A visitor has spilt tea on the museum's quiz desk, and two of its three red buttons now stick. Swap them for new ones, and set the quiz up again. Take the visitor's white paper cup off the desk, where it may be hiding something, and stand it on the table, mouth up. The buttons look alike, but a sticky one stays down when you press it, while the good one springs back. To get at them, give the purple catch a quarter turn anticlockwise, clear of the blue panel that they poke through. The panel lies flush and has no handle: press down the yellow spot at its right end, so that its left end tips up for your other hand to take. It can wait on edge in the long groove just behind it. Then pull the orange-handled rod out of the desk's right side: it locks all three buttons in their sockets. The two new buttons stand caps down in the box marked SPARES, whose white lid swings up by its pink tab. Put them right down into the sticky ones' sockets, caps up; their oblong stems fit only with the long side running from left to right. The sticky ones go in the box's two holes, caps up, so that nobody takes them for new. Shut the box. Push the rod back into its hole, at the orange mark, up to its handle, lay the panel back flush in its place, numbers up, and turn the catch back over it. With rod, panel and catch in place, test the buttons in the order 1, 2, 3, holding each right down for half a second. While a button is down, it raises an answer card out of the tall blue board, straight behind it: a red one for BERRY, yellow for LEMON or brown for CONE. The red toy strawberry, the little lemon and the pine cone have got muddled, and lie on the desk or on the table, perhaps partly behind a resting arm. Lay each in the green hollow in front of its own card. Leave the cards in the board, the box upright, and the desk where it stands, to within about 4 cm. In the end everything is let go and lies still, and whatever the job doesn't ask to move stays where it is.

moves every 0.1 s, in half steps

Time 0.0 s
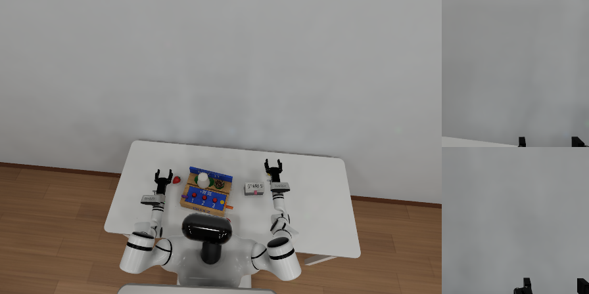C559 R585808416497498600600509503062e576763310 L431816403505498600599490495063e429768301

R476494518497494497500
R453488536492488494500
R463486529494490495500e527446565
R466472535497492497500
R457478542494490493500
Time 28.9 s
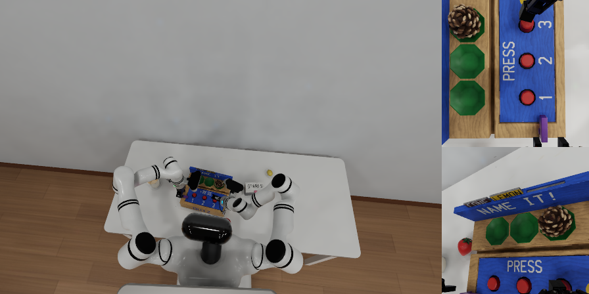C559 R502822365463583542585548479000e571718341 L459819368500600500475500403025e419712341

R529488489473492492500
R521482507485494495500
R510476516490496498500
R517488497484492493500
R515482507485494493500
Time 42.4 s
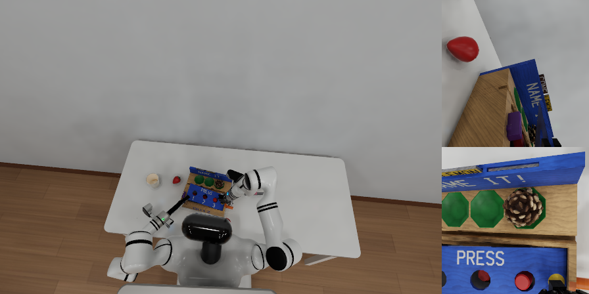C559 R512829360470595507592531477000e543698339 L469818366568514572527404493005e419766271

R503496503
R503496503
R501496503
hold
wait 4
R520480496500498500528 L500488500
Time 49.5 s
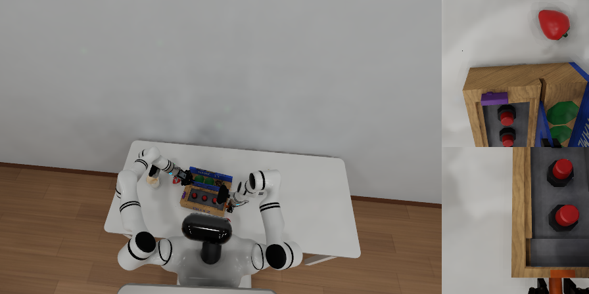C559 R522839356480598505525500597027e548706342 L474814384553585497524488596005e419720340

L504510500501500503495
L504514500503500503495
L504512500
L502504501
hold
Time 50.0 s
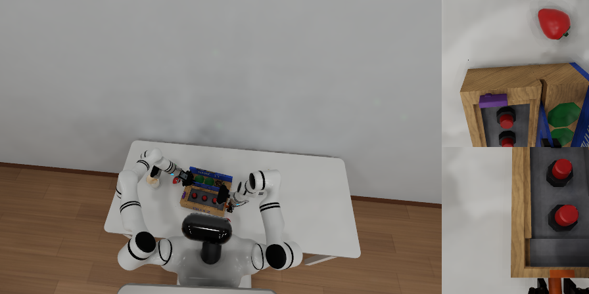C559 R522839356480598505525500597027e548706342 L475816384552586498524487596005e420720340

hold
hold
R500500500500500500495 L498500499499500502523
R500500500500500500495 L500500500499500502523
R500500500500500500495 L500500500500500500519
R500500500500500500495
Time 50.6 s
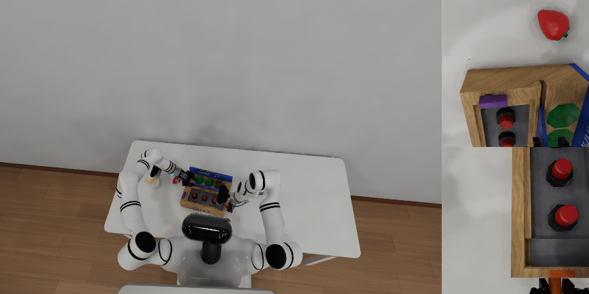C559 R522839356480598505525500597022e548706342 L475816384551586498524487596027e420720340

R500500500500500500495
R500500500500500500495
R500500500500500500495
R500500500500500500495
R500500500500500500495
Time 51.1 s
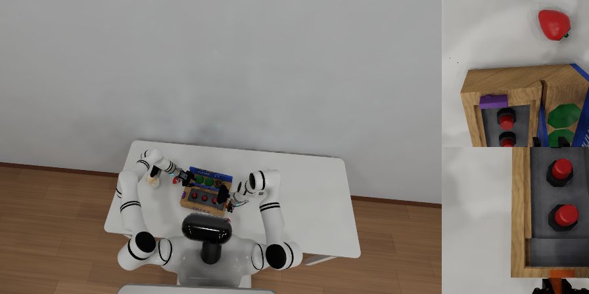C559 R522839356480598505525500597015e548706342 L475816384551586498524487596027e420720340

R500500500500500500495
R500500500500500500495
R500500500500500500495
R512500497500500500508 L488482501
R527500493 L478464501
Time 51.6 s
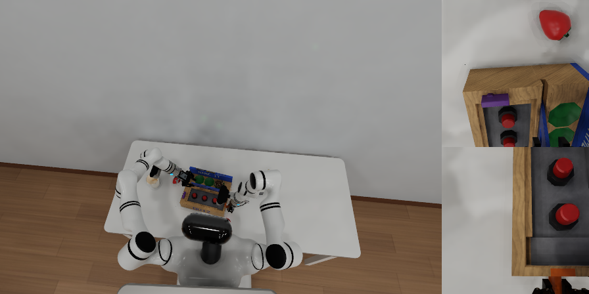C559 R524839356480598506524500597015e550706342 L474815383551586498525488596027e419719340

R546498490 L469450506
R554498487 L469446506
R561500486 L480466506
R564498485 L491486505
R567498484
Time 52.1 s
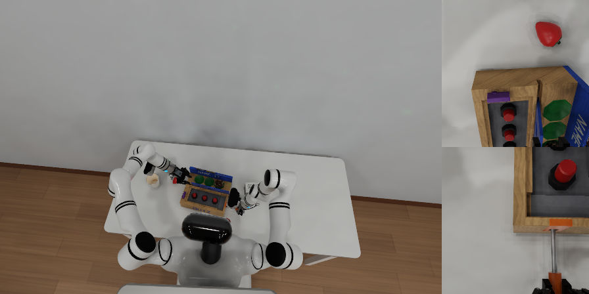C559 R537839352480598505524500597015e563705342 L469807384551586498524488596027e415714339

R566498486
R566500486
R566500486
R542498490
R536498492
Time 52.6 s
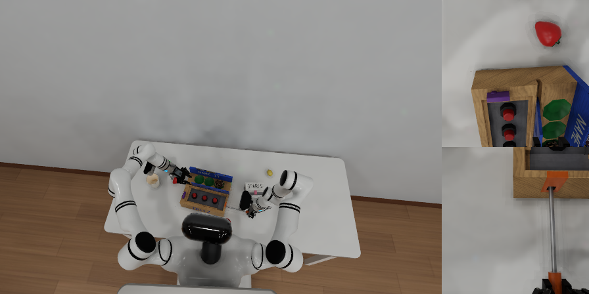C559 R551839349480598505524500597015e577705340 L469807384551586498524488596027e415714339

R536498492
R542498490
R524498496
R519498498
R519498498
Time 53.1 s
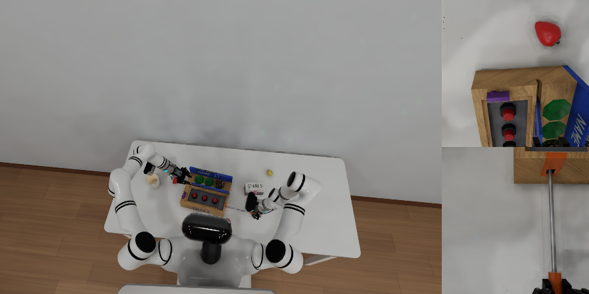C559 R557839347480598505524500597015e583705338 L469807384551586498524488596027e415714339

R523500497
R519500498
R516498499
R516498499
R516498499
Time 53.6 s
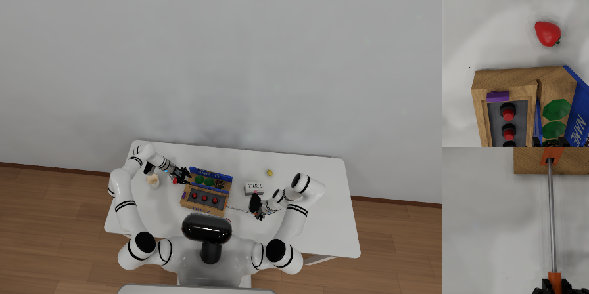C559 R562839346480598505525500597015e587705336 L469807384551586498524488596027e415714339

R513498500
R506498501
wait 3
R500498504
hold
hold
R501500503501500498514
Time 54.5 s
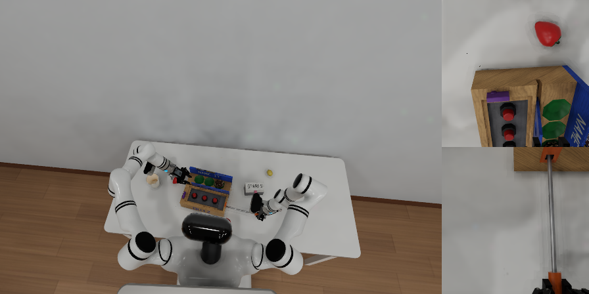C559 R563839345480598505525500597015e588705336 L469807384551586498524487596027e415714339

R501500503501500498511
R500500500500500500507
R497500497
R499502497
hold
R507470499
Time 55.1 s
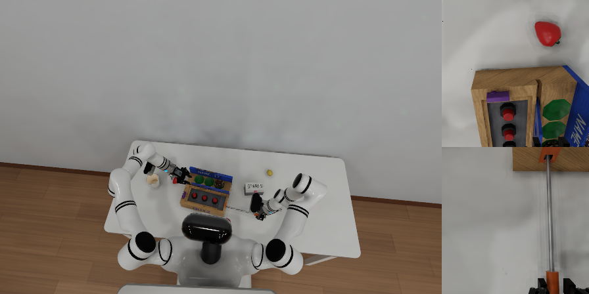C559 R563838345480598505525500597026e589704335 L469807384551586498524487596027e415714339

R512440497
R514446508507514510500
R510468518513526519500
R520492509513534519500
R524506504511536518500
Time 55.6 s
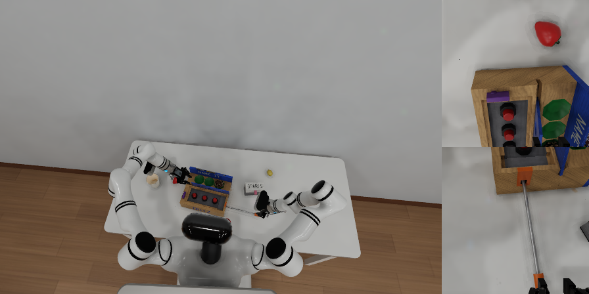C559 R563830349469594518540496592026e603702324 L469807384551586498524487596027e415714339

R519510502509536519500
R521514498509536519500
R519514502510536518500
R521516498507538519500
R515514500506538516500
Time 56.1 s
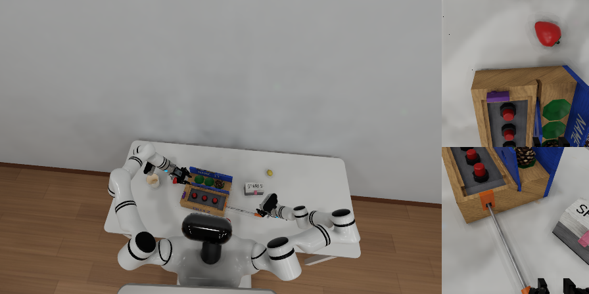C559 R564830353462584538566496575026e618715303 L469807384551586498524487596027e415714339

R510514498505538513500
R499510502505538513500
R495510502504538511500
R493508506503540508500
R487504509501540507500
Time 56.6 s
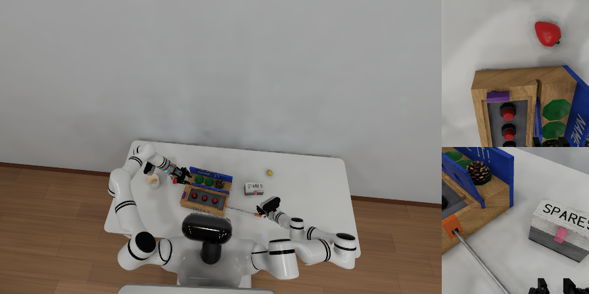C559 R565831357471579554588499548026e619730286 L469807384551586498524487596027e415714339

R485502513500540504500
R482498516499538502500e470574469
R485498509499522502500e477552478
R484502501498520504500
R494502508498522499500
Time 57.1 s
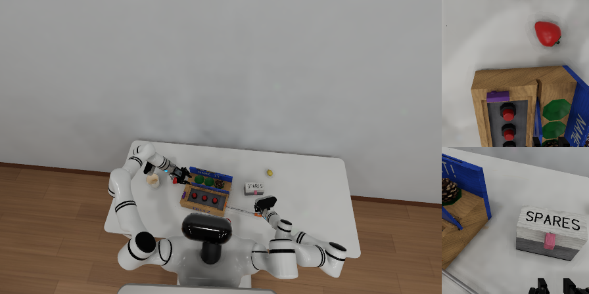C559 R564831360486579560597499524026e614743281 L469807384551586498524487596027e415714339

R485496513499524502500
R487496509499516502500
R486496511502514501500
R490496513501518498500
R487496514500520500500
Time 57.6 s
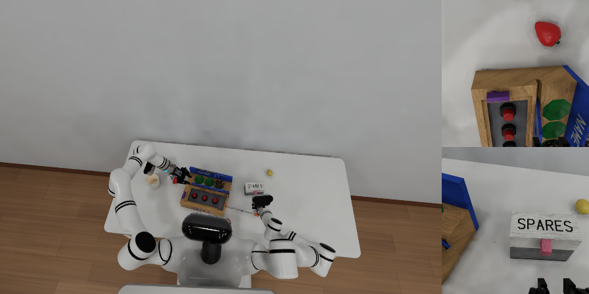C559 R562831362497579561600498507026e608751282 L469807384551586498524487596027e415714339

R487496509501510503500
R491496505
hold
hold
hold
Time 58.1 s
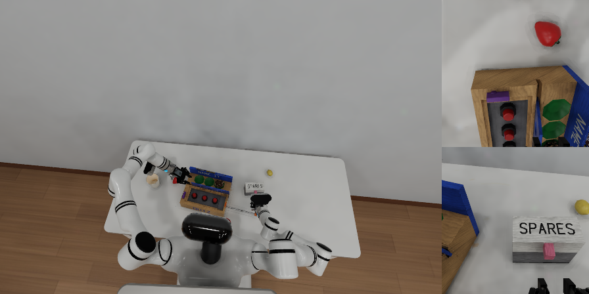C559 R561830363498579561600499505026e606754283 L469807384551586498524487596027e415714339

R499506511500500500474
R499514522500500500474
R498518528500500500485
R496516529
R496518529
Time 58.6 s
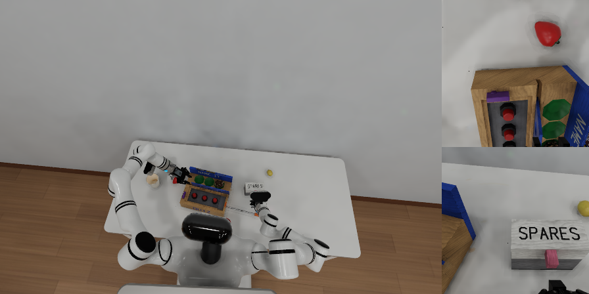C559 R561834368498579561600499504000e604754287 L469807384551586498524487596027e415714339

R496520529
R496510529
R496498529
R497478527
R497466521498500499500
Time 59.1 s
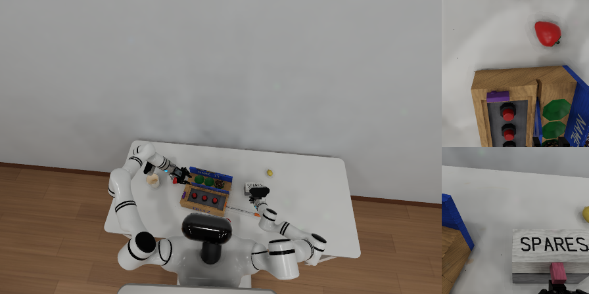C559 R560834374498580561600500504000e603754292 L469807384551586498524487596027e415714339

R501458522496500498500
R499460526
R501464531496498498500
R499468530492498499500
R501470536490498498500
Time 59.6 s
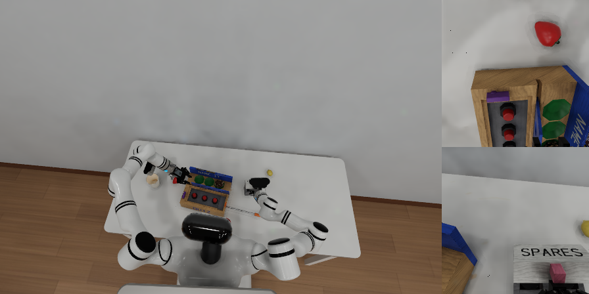C559 R560826380497583556600500504000e604748303 L469807384551586498524487596027e415714339

R502474538490500498500
R503480541487500499500
R501486540487500499500
R501488542487500499500
R500492539487500499500
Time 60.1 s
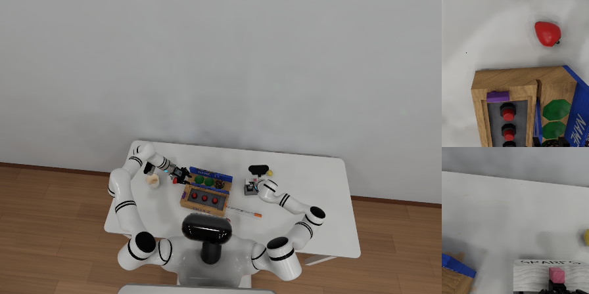C559 R560823388498589545600500505000e601741315 L469807384551586498524487596027e415714339

R498494505490500498500
R493496473492500499500
R491500467494500499500
R495500473494500499500
R493500473492500499500
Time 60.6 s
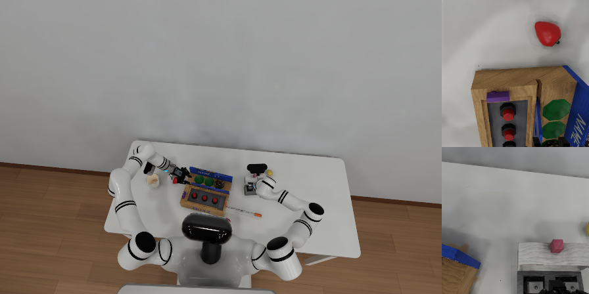C559 R558822383499592539600500504000e600739318 L469807384551586498524487596027e415714339

R491500476494500499500
R490498484
R491498485496498498500
R494500484e499490508
R491498485496500500500
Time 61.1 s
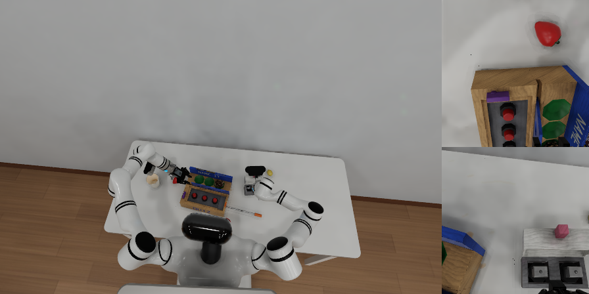C559 R556822379499593536600499504000e600738319 L469807384551586498524487596027e415714339

R492496488
R494496493
R497498497
hold
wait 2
R499508506498500499535
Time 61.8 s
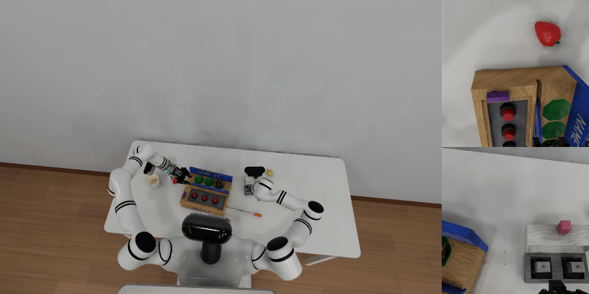C559 R555822377499594535600500504000e600738319 L469807384551586498524487596027e415714339

R497516512498500499535
R493520516500500500527
R490520517500498500508
R492520518
R493520516
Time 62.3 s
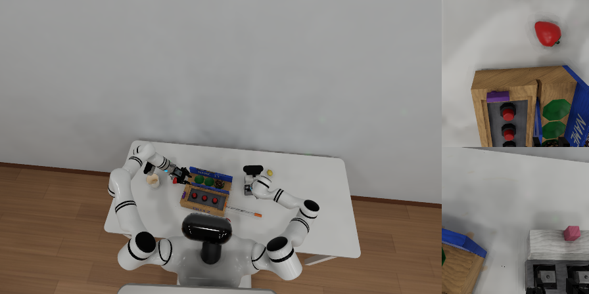C559 R554827381499594534600499505033e597740321 L469807384551586498524487596027e415714339

R494522513
R495520511
R496516509
R497508507
R498508505
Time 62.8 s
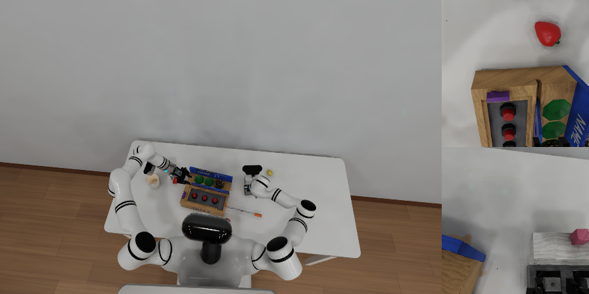C559 R554831383499594534600499505033e594741322 L469807384551586498524487596027e415714339

R498512505
R498516505
R499514506
R498508504
R499504502
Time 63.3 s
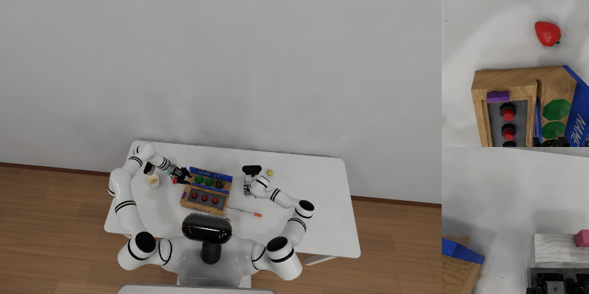C559 R553833384499594534600499505033e593742322 L469807384551586498524487596027e415714339

hold
hold
hold
R499500502500500500477 L500500500500500500518
R499500502500500500477 L500500500500500500518
R499500502500500500484 L500500500500500500511
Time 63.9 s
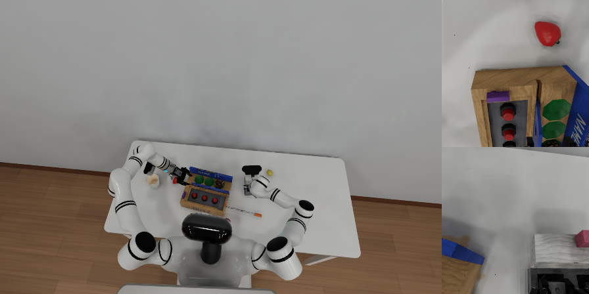C559 R553834384499594534600499505022e593743322 L469807384551586498524487596044e415714339

R500500500500500500489
R500500500500500500489
R498500499500500500489
hold
R500476500 L508492488508502493500
R500450500 L515484476514504484500
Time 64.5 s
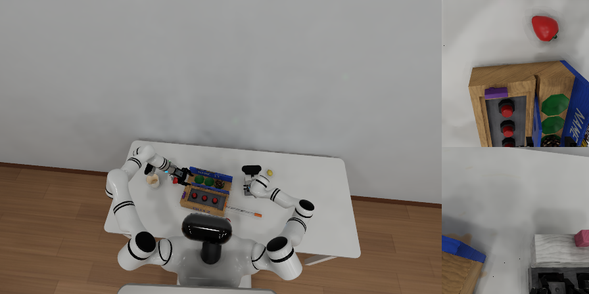C559 R553833384499594533600499505022e593742322 L471806383553585500525485596044e413713338

R502428505 L512480464518502480500
R503424503502500501490 L509478465521502479500
R505442504 L503484469516500485500
R494454493512502512490 L505482469516500483500
R482456481520504524490 L518474460522504475500
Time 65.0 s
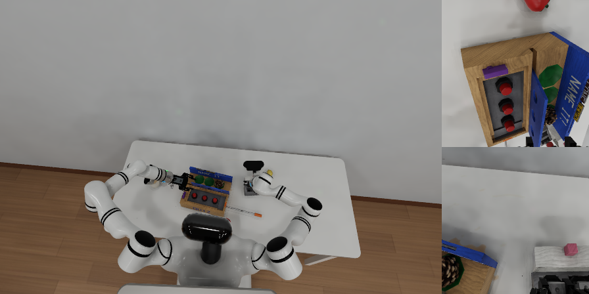C559 R550816383492592539600506504022e599736320 L476799374569571512525461589044e397714323

R483468470524504529490e564508422 L519476449523504473500
R487480470524504529490e557518409 L516478446521502472500
R484484467523504530490 L517476448521502472500
R483484470523506532490 L520478447520502472500
R478484466520504533490 L525476445520504470500
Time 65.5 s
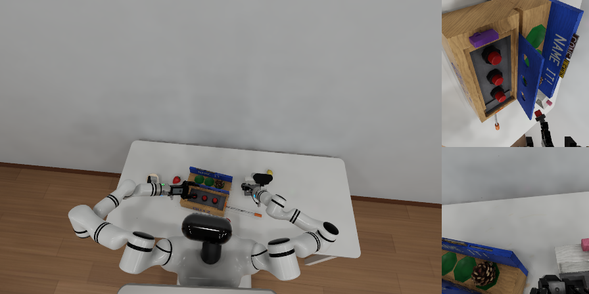C559 R544809377470576558594532506022e611742298 L482791363585548522517436575044e388725304

R475482464517504536490 L528474444520504470500
R470478464509504537490 L528474443520504470500e505558427
R467476465502504538490 L529472445520504470500e513558433
R465474466495502540490 L528468449520504470500
R467476467492500538490 L528468449521504468500
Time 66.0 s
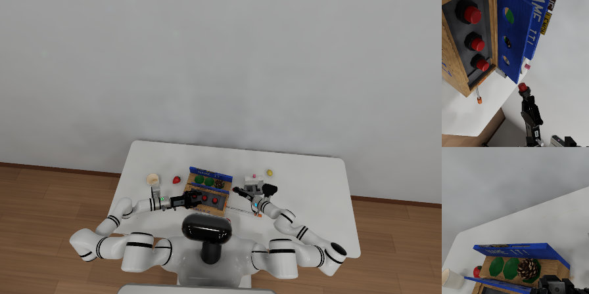C559 R533803369448559562578562506022e614741282 L488783350595521524503418557044e390740287

R472476474487500534490 L527472455518504471500
R471476478482498534490 L525474461516504474500
R469472481481496533490 L514482480509502484500
R475470488480496528490 L505494494501500494500
R475468493481494527490
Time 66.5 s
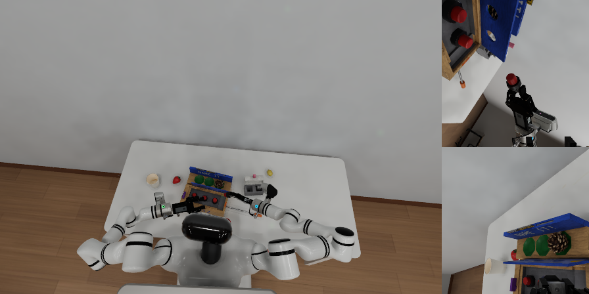C559 R524798360429551549555583492022e619726294 L492779343597505523493413549044e394747281

R473466497481492527490
R471462500482490525490
R463460499484488526490
R461464493481488527490
R461468489479488528490
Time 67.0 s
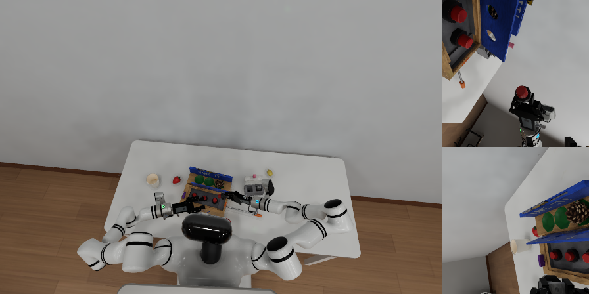C559 R516791357415541534534591475022e613713314 L492779343597505523493413549044e394748281

R460470486479488528490
R461474484479490528490
R475484488488494517490
R479486488490494513490
R481486489486494516490
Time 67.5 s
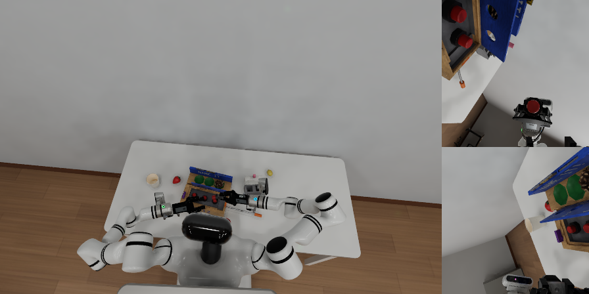C559 R510786354407529523519591462022e608715320 L492779343597505523493413549044e395748281

R480486491486494516490
R484490493491496511490
R485490493493496510490
R486492492491498509490
R486492492491498509490
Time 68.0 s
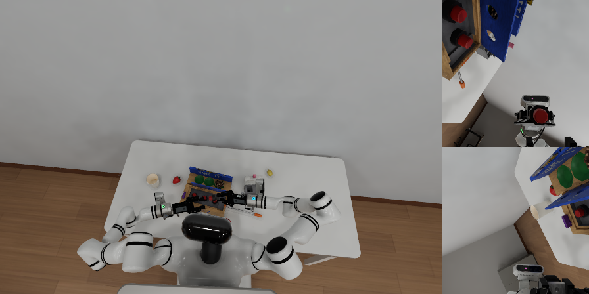C559 R506783352404521518511588454022e605719323 L492779343597505523493413549044e395748281

R488492492491496511490
R491494496492496507490e486510511
R493498497
R496496500
hold
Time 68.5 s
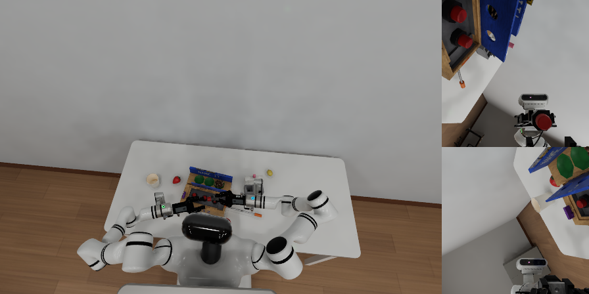C559 R504783351403518515508587451022e603720324 L492779343597505523493413549044e395748281

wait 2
L514506513
L525512522
L523508517
L520506514
L518506513
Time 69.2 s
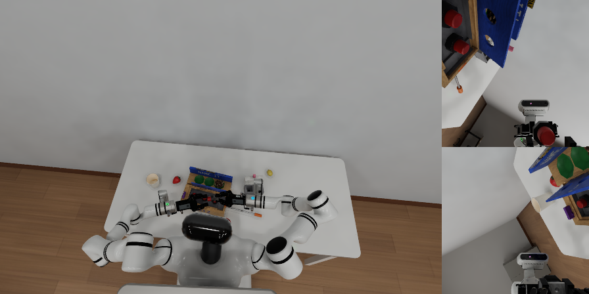C559 R504783351403518515508587451022e603720324 L496781348597505524492413550044e397750285

L519506511501500498500
L515504507
L516502503
L516500503
L517500501
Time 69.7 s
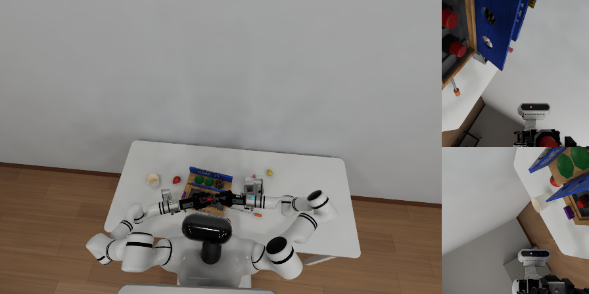C559 R504783351403518515508587451022e603720324 L499782350597504524492413549044e399752287

L517500501
L512500499
L507498499
L503498497
L503498497
L503500497
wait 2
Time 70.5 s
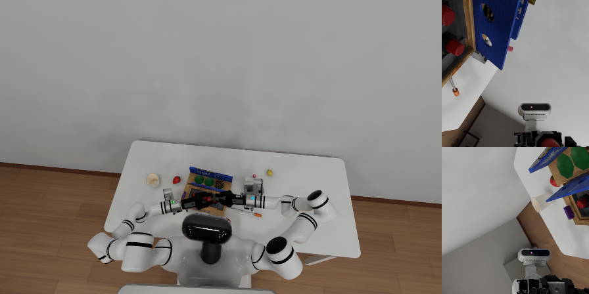C559 R504783351403518515508587451022e603720324 L501782350597504524492413549044e399753287

hold
L501500498500500500478
L500500500500500500478
L500500500500500500486
L498500499500500500491
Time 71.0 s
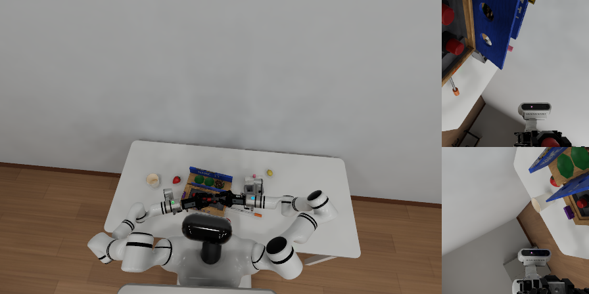C559 R504783351403518515508587451022e603720324 L501782350597504524492413549032e400753287

L500500500500500500491
L500500500500500500491
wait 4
R500500500500500500521
R500500500500500500521
R500500500500500500517
hold
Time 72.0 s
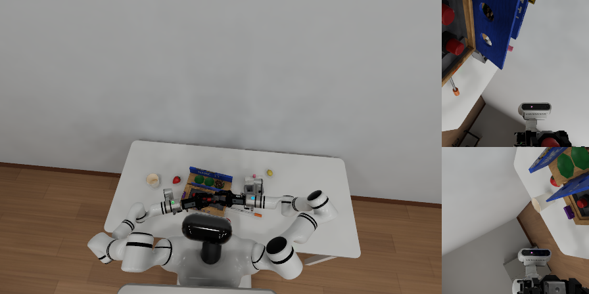C559 R504783351403518515508587451041e603720324 L501782350597504524492413549032e400753287

hold
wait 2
R526498496 L473500497501500503490
R552494491503500499500 L448502494501502507490
R539512491515502491500 L436512506504506520490
R510526492525502485500 L441520519509512528490
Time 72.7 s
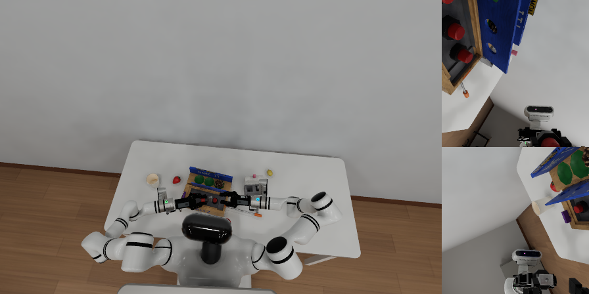C559 R510783350403520516511590458041e606719321 L492783350597512521500412548032e395747289

R483534488528500482500 L444520527513516534490
R476540491531500481500 L446522528513516534490
R469540490531502481500 L446520528513516534490
R466540487528502482500 L447522529512516536490e483434556
R467540485526500481500e503534484 L447520529512516536490e488432556
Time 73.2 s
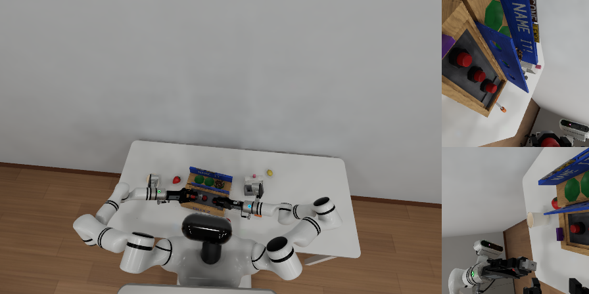C559 R503792349408530524528595487041e608724317 L480790356592539509533413537032e390734302

R466542487526500481500e502542481 L445518534513516534490
R465540491525498478500 L446518532513516534490
R465540491522496477500 L449518530513516534490
R467540496521496474500 L447516531513516534490
R466540498519494473500 L446518532513516534490
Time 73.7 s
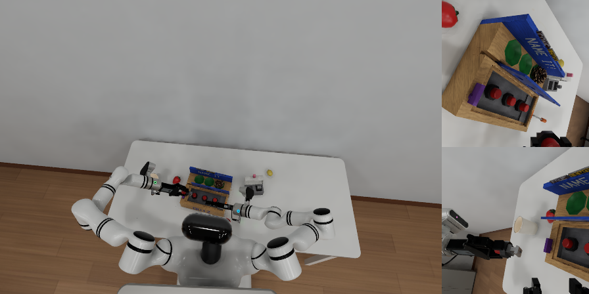C559 R495800350414541531546588512041e608734311 L468795362579561503559423524032e390722312

R467540496515494472500 L448516531513516534490
R467538500513492471500 L448516531513516534490
R466536502511492470500 L448516533513516534490
R463530509512490468500 L448516533511514534490
R462522516510490467500 L450514532511514534490
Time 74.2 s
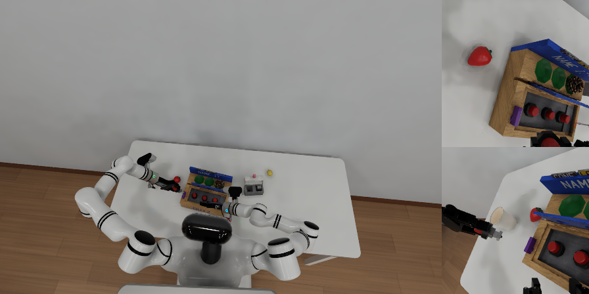C559 R488810353428562532570566527041e597754305 L453801369555584500583445506032e394713320

R462518520510488467500 L450514532513516534490e520460529
R464516525511486466500 L449514534514516533490
R467518529509486465500 L452510538514516533490
R466516531508488464500 L451514535514516533490
R468516532506488463500 L452514533514518533490
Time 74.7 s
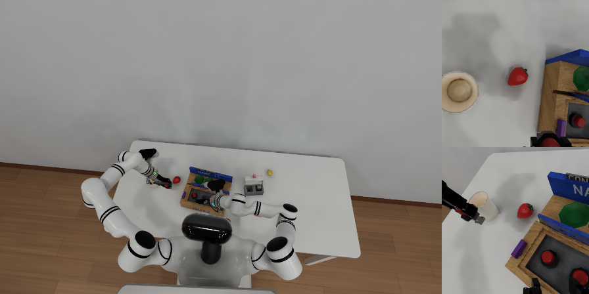C559 R482816361448579531583540538041e578752322 L439806376528596503596473489032e399706326

R468514527506486463500 L453514531512516532490
R471512526506488468500 L460512530511514529490
R477508516505492478500 L477508521509512519490
R482510516505492480500 L484506517507510514490
R486512516504492477500 L483508514504508515490
